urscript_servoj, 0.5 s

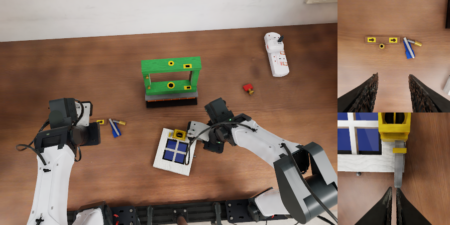R joints 22 92 43 -32 -11 -49, 243 -111 31, 8 24 -97, 96 -29 0, 6. L joints 8 72 51 -50 2 7, 267 281 142, 35 1 -94, 1 -100 0, 48. Camera 27 34 909, 36 -2 -93, -6 -100 -1
servoj([0.3892, 1.5990, 0.7490, -0.5510, -0.1927, -0.8535]) # right
rq_move(239) # right
servoj([0.1363, 1.2501, 0.8934, -0.8712, 0.0332, 0.1265]) # left
rq_move(120) # left

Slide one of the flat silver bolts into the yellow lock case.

servoj([0.4530, 1.6677, 0.8278, -0.5455, -0.1719, -0.7832]) # right
rq_move(243) # right
rq_move(121) # left
